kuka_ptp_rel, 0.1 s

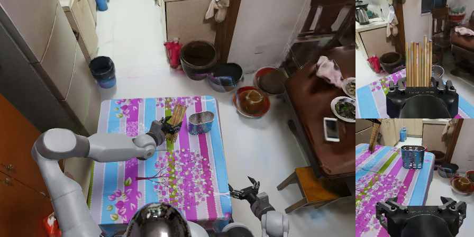R joints -122 72 70 134 19 -31 -37, 294 -346 206, 77 20 -60, 26 -97 1, 102. L joints -41 -66 105 -104 -121 -12 -28, 598 -69 292, 70 -50 -52, -57 -82 1, 63. Camera -29 -36 1408, 49 -3 -87, -7 -100 0

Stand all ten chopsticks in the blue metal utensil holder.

L: PTP_REL {A1 3.18, A2 -1.50, A3 -1.03, A4 2.27, A5 3.83, A6 -4.07, A7 -1.33}
L: GRIP(58.2)
